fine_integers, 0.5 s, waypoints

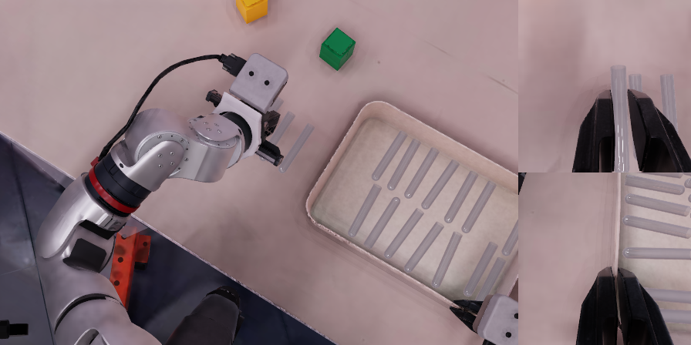R 246 -128 43, 5 76 -65, 99 4 13, 4. L 346 183 35, 63 -11 -77, -7 -99 9, 12. Camera 70 41 922, 22 13 -97, 49 -87 0
24562,-12782,4298,-16536,-18203,-8949,379,34647,18259,3498,28558,-522,10225,1212

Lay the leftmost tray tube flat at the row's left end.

24572,-12788,4309,-16550,-18203,-8949,0,34393,18754,1650,28532,-396,10310,0
